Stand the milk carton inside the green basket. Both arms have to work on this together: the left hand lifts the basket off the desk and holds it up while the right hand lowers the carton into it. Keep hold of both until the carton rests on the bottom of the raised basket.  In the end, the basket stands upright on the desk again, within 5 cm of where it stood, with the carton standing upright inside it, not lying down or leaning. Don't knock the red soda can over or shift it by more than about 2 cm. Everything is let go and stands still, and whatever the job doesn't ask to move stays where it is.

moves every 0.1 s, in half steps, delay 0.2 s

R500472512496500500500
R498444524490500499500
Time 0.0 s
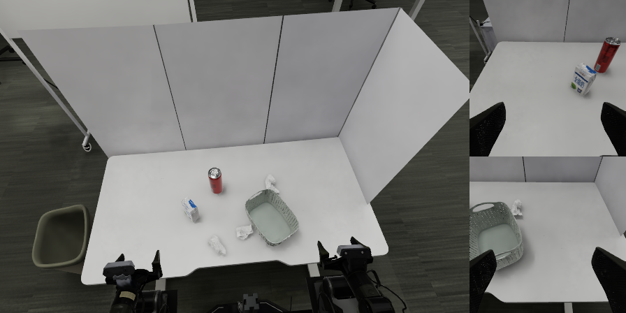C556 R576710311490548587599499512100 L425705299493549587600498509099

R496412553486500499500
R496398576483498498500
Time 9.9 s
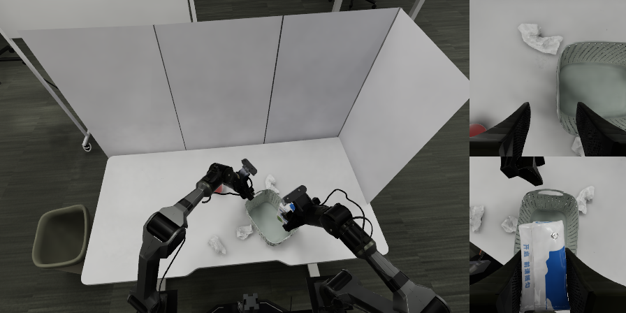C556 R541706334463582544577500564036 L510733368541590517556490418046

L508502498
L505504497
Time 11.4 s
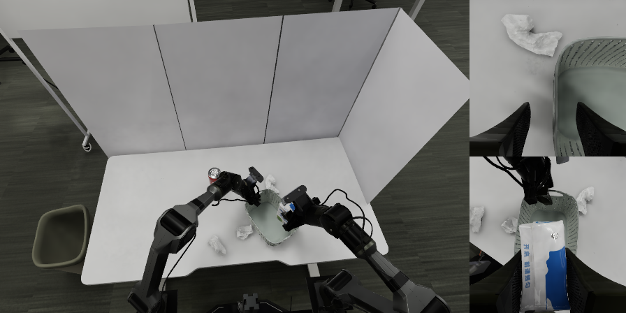C556 R540706334463582544577500564036 L518750369542590515555488418046

L509496508
L506492506
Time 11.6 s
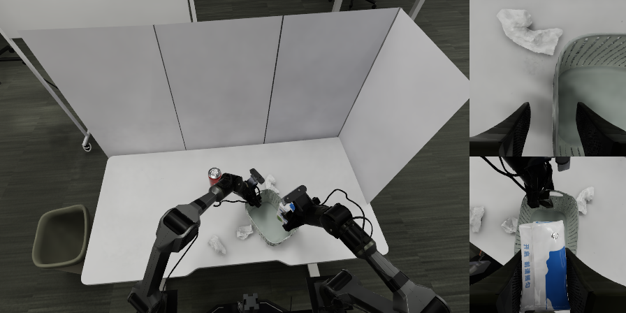C556 R540706334463582544577500564036 L519753369542590515555488418046

L504490507
L503492505502498499460
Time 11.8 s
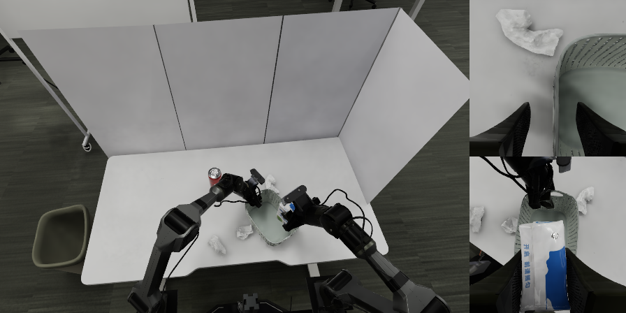C556 R540706334463582544577500564036 L519753369542590515555488418046

L503492505502498499460
L502494503502498499470
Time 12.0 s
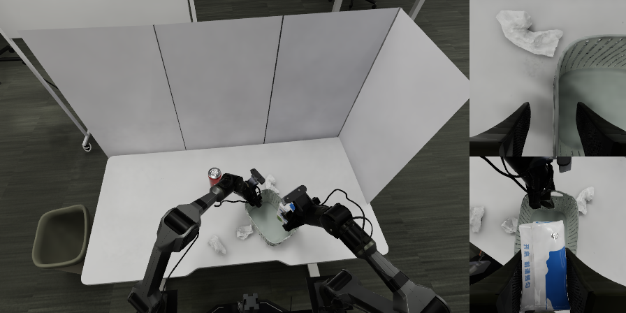C556 R540706334463582544577500564036 L519753369542589515555488418038

L501496502500500500489
hold
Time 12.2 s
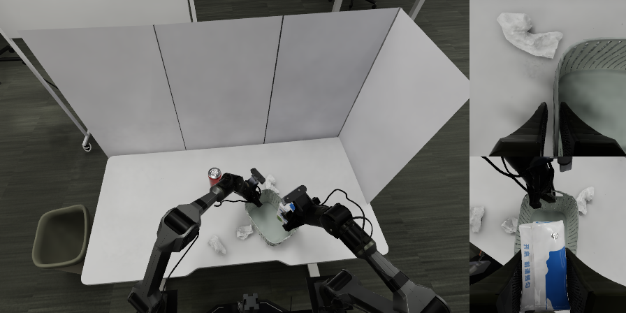C556 R540706334463582544577500564036 L519752369542589516555488417006

hold
hold
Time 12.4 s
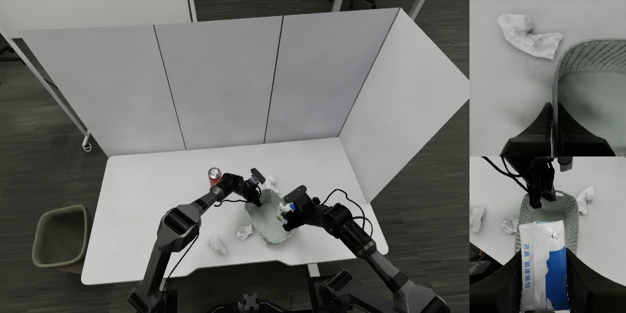C556 R540706334463582544577500564036 L520752370542589516555489417001

hold
hold
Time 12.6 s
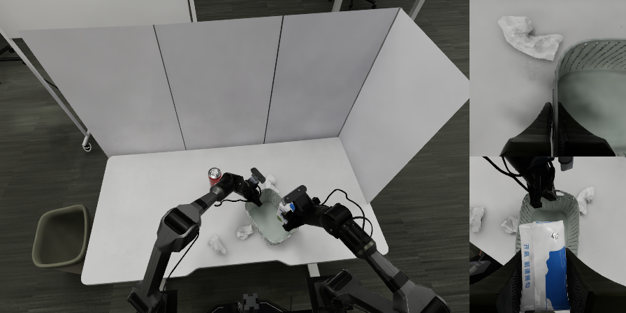C556 R540706334463582544577500564036 L520752370542589516555489418001

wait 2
L497484499
L498468501
L500446500500504500499
L501426502502506499499
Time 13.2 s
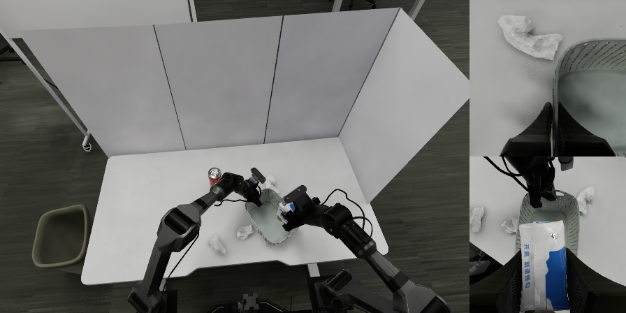C556 R540706334463582544577500564036 L520751370542589515555488417001

R489494520 L503416501501508497499
R476490542 L502414503501508497499
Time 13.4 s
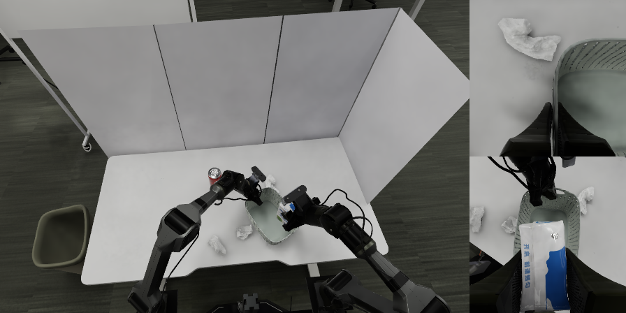C556 R540706334463582544577500564036 L520748370542590514554488417001

R468484556 L503428505
R463480560 L501440506
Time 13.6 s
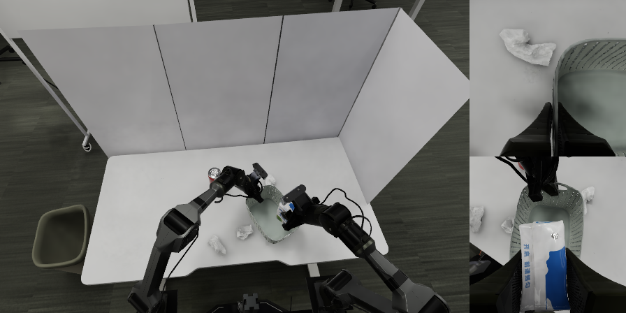C556 R540706335464582543577500564036 L521742370542590513552488415001

R476484542 L499462505
R487490521 L496482505
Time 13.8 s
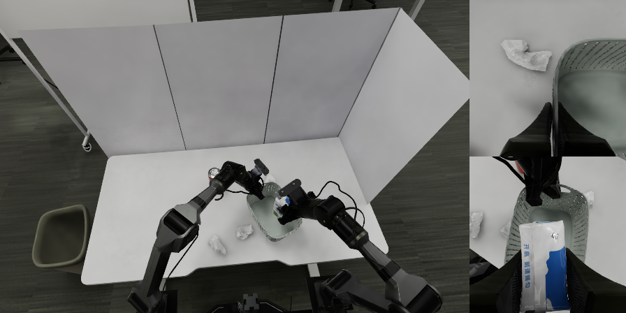C556 R537705340464583543577500564036 L522736370543589513550488414001

R497494506 L497496502
R500494504 L497500502
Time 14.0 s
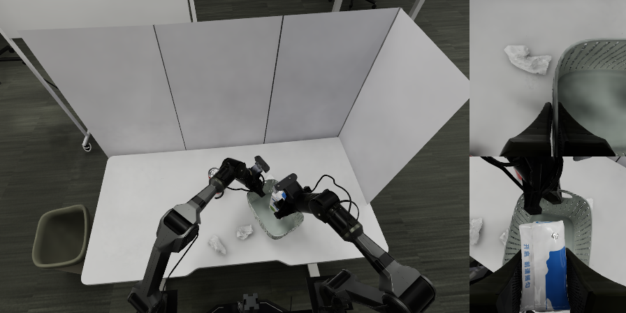C556 R535704343464582543577500564036 L522733371544589513550488414001

R499494503 L497500502
R499494503 L497498502
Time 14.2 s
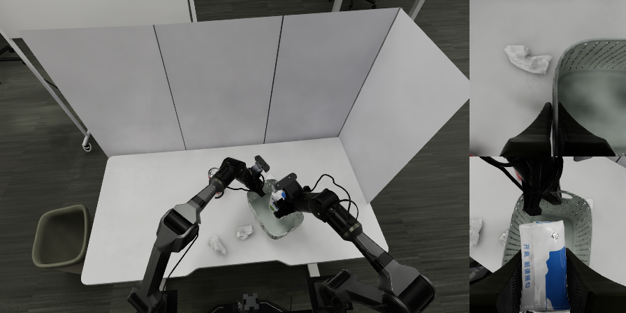C556 R535704343464582543577500564036 L522733371543589513550488414001

R499496503 L497498502
L497498502
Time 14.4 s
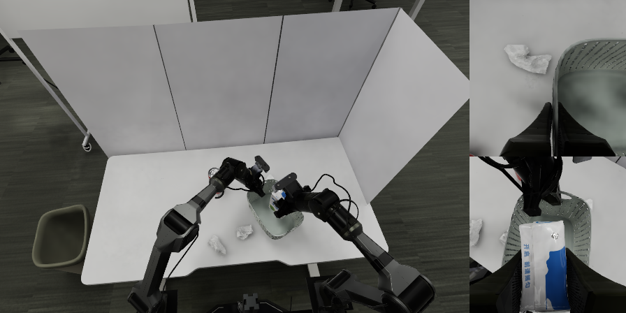C556 R535704343463582544577500564036 L522733371543589513550488414001

hold
hold
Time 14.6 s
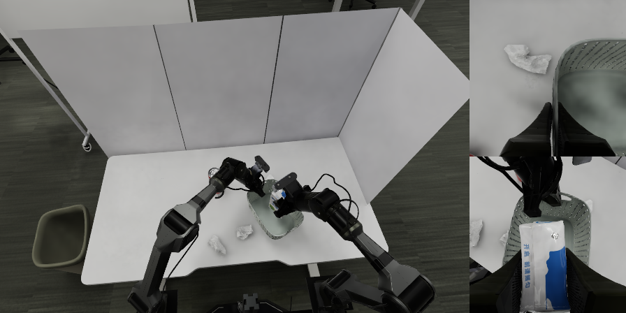C556 R534704344463582544577500564036 L522733371543589513550488414001

hold
R501526502
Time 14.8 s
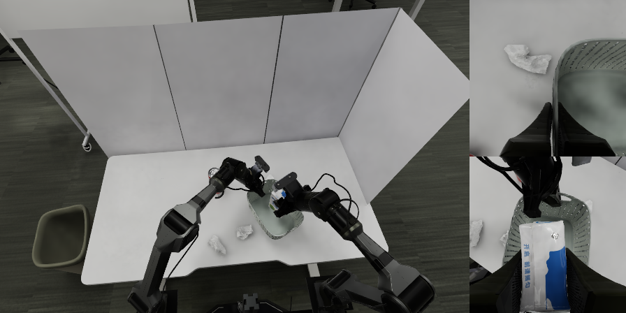C556 R534704344463582544577500564036 L522733371543589513550488414001

R502550503
R502586503
R503608501
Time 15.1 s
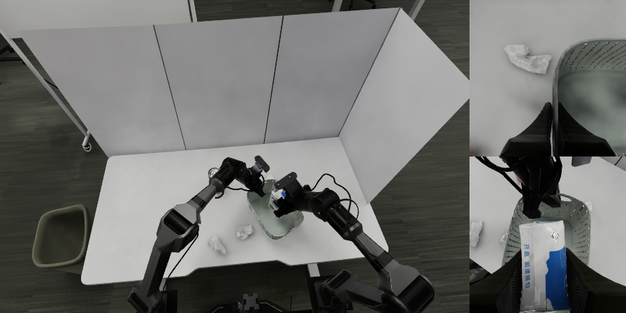C556 R534705344463582544577500564036 L522733371543589513550488414001

R502608499
R502596499
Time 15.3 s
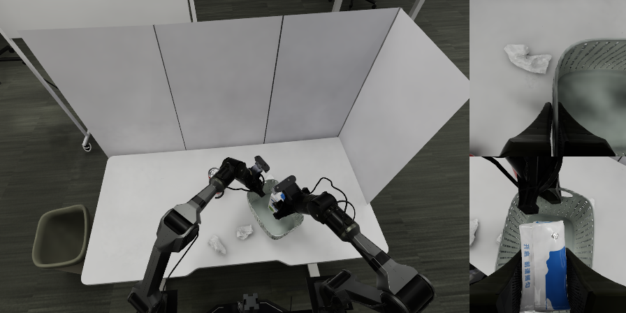C556 R535712344463582544577500564036 L522733370543589513550488414001

R500576500
R500562500
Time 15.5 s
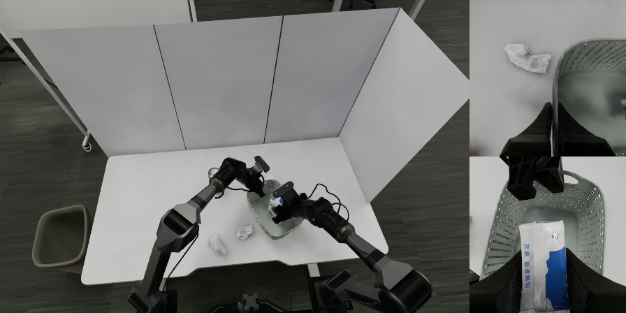C556 R535721344463582543576500564036 L522733370543589513550488414001

R502548499
R503540498
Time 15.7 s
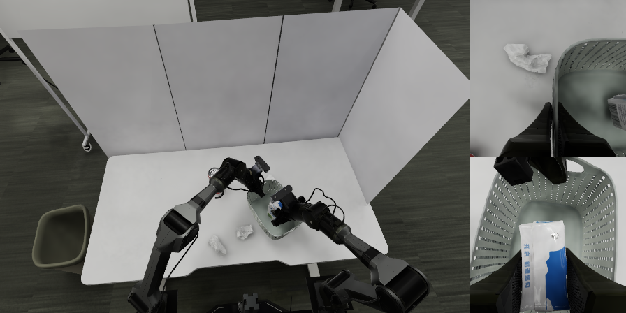C556 R535727344463582544576500565036 L522733370543589513550488414001

R502534496
R502530496
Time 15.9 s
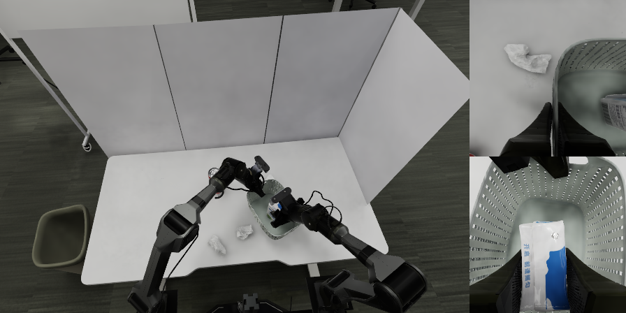C556 R534730345463582544576500565036 L522733370543589513550488414001

R503526494
R506524490 L504498500
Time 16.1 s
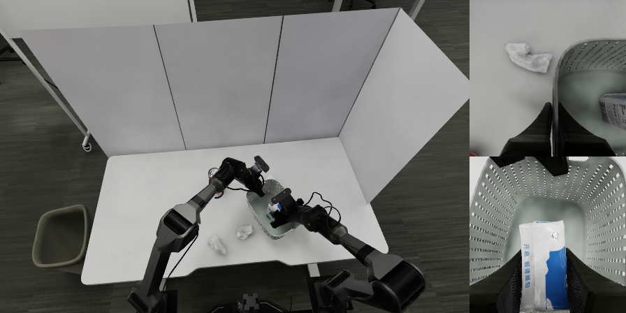C556 R534731345462581545577501564036 L521733371543590513551488415001

R507522489495498496490 L506496499
R509522488495498496490 L505496497
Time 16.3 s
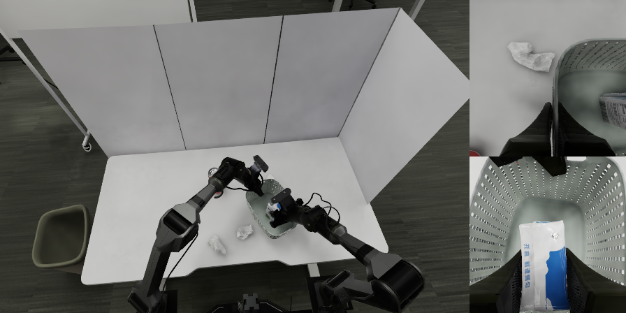C556 R534731346461580546577501564036 L521734371542590513551489415001

R509522488495498496490 L505498497
R507520489495500496490 L505496497
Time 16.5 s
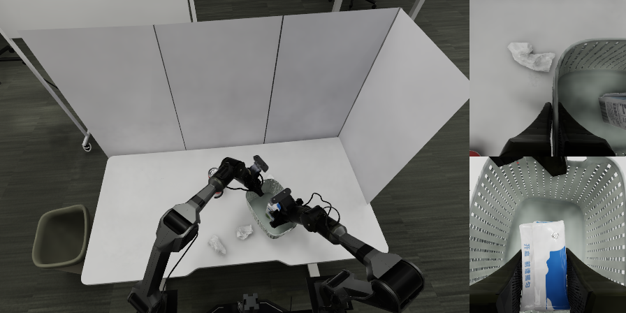C556 R534732346461580546577501564036 L521734371542590513551489415001

R507518489495500496490 L505494497
R506514490495500496490 L503494498
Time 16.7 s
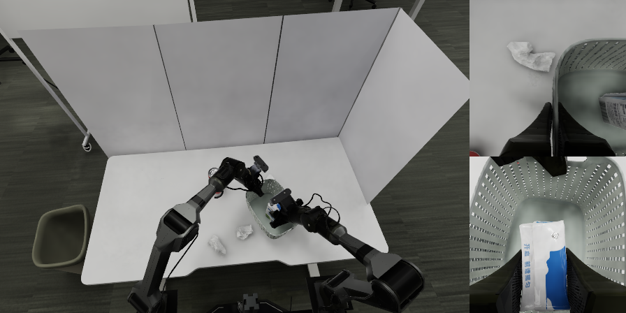C556 R534732346461580546577501564036 L521734371542590513551489415001

R504512491495498496490 L502492499
R505510493 L503490501
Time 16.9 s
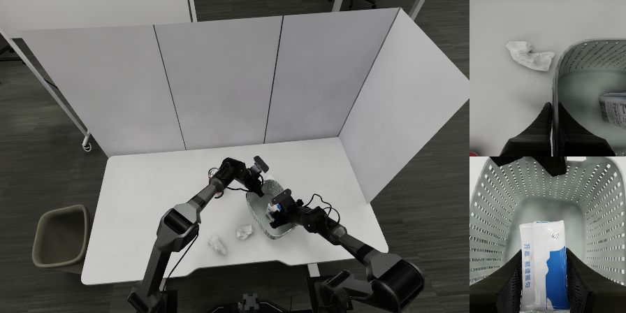C556 R534732345461580546577501563036 L521735371542590513551488415001

R503510494 L503492501
R503510494 L501492502
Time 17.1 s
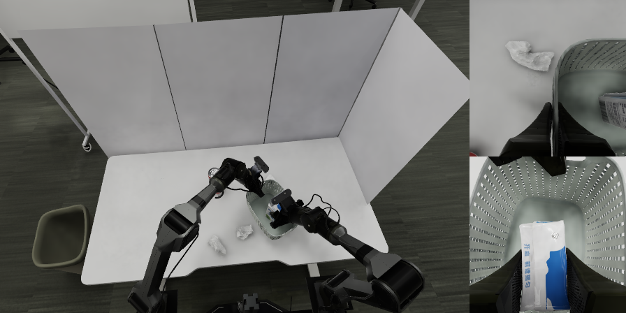C556 R534733345461580546578501563036 L521735371542590513551488415001

R503508494 L501492502
R503508494 L500492500
R503506494 L500492500
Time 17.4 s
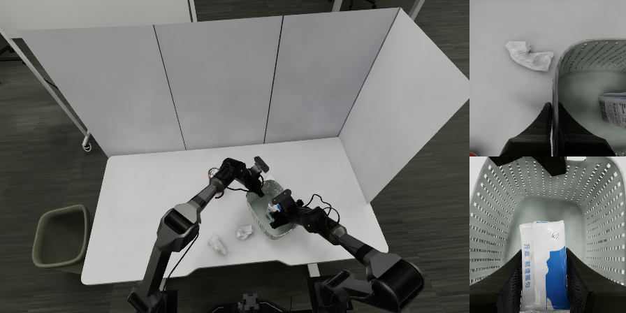C556 R534733345461580546577501563036 L521735371542590513551488415001

R502506496 L500494500
R502504496499500498526 L500494500
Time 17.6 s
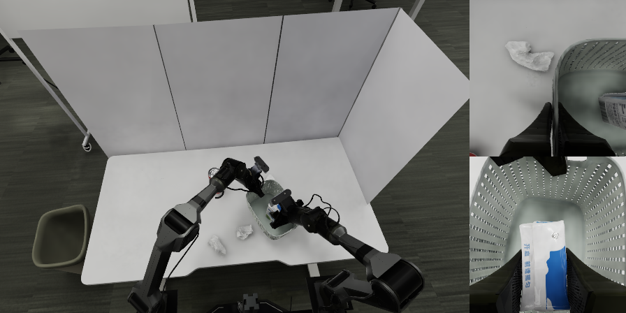C556 R534733345461580546577501564036 L521735371542590513551488414001

R502504496499500498526 L500494500
R501504497499500498521 L500494500
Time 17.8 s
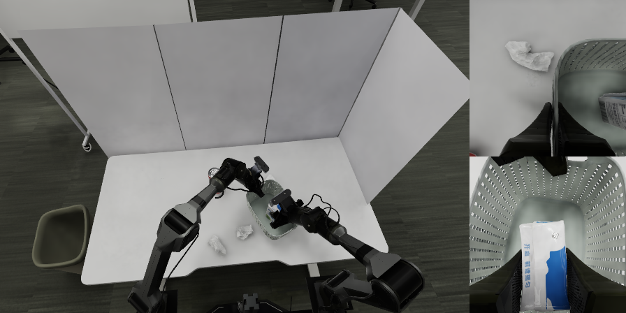C556 R534733345462580545577501564038 L521735371542590513551488414001

R492486509506504506500 L498502504
R490476515507504508500 L496512505
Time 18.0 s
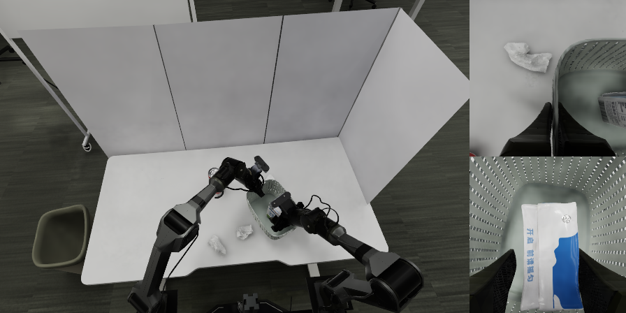C556 R536736343464584541576500565059 L522733370543589512550488414001

R490478515507504508500 L498514504
R492480514507504508500 L498512504
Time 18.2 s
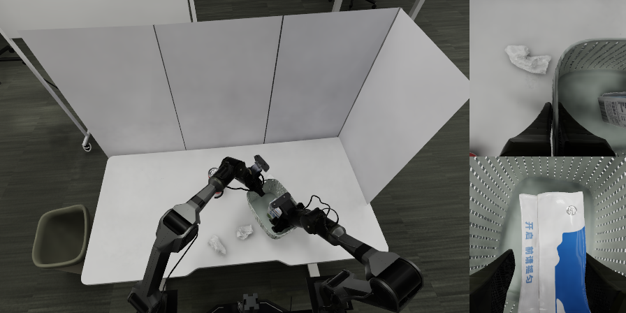C556 R536737342465584541575500566060 L522732370544589513550488414001

R497460506506504506500 L498512504
R503442498503502505500 L498512504
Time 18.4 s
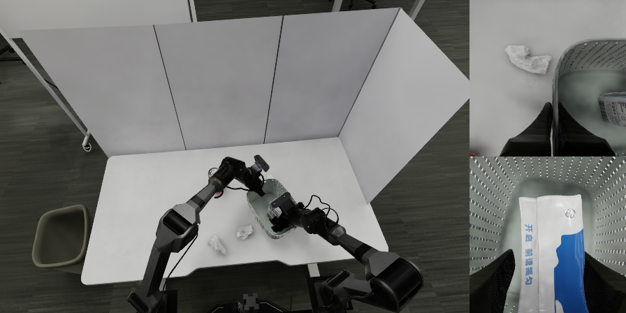C556 R536736343464584542576500565060 L522732371544589513550488414001

R513420483 L498510504
R522408471 L498506501
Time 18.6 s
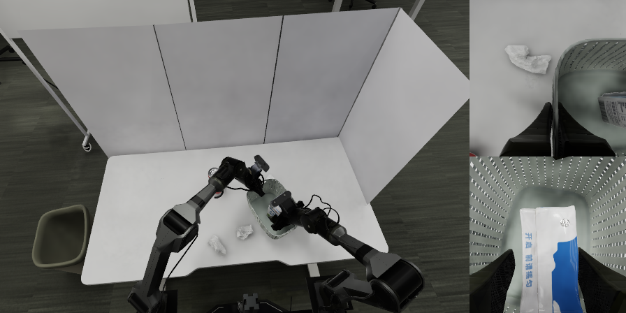C556 R535733344463582544577500564060 L522732371544589513550487415001

R531394461 L496522500
R538388457 L492540498500496500499
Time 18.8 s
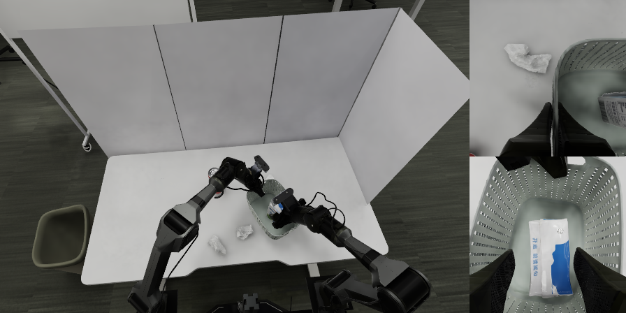C556 R535726343461581545576501565060 L522733371543589512550487415001

R538396457 L491560496500494500499
R536410458 L493566495502492499499
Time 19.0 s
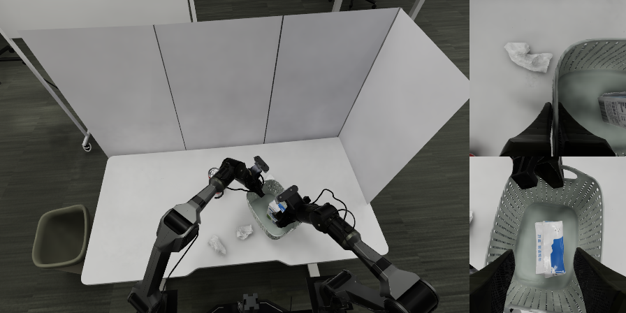C556 R537716341461580545576501565060 L521735370543590512551487415001

R525448472 L499554498503494498499
R516480484 L503540501504496495499
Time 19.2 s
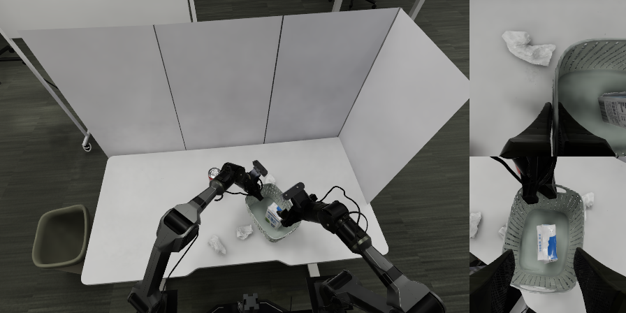C556 R540707338461580545576501565060 L520742370541590512553487416001

R511498491 L505526501504498495499
R508502493 L506524499
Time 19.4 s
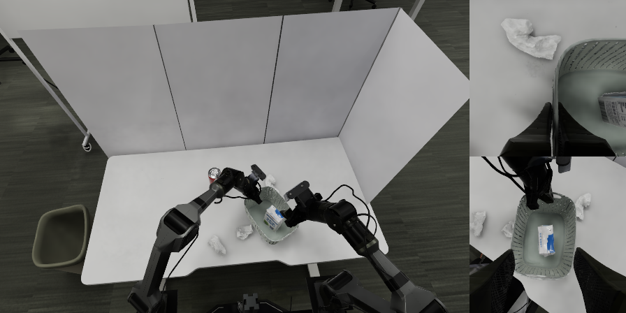C556 R541702336461581545576501565060 L519748370540591514555488417001

R506500494 L505520497
R507500496 L504520495
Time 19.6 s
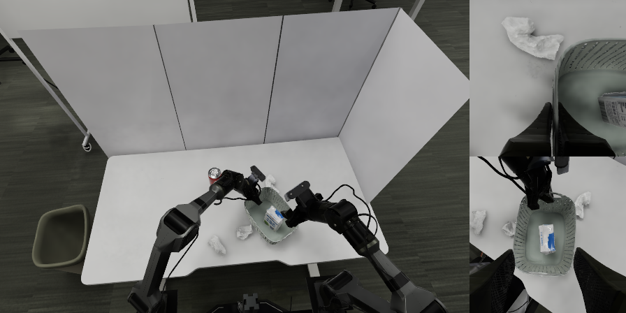C556 R542702335461581544576501565060 L519750370541590516556489418001

R505500497 L504512495
L504508495
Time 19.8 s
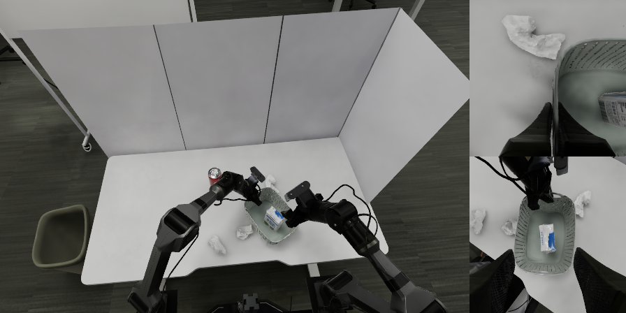C556 R542702335462581544576501565060 L519751370541590516556489418001

L504508495499502498535
L503508494499502498535
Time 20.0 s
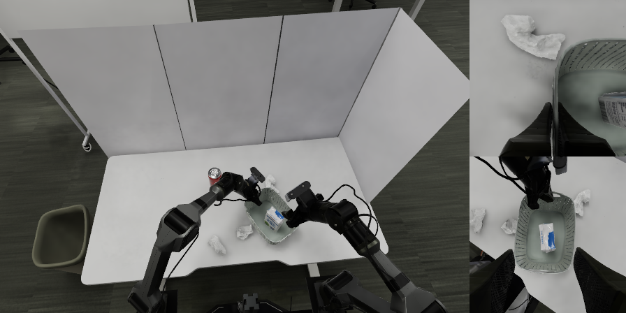C556 R542702335462582544576501565060 L519751370542589516556489418001

L501508495498504501524
L496510493499504503505
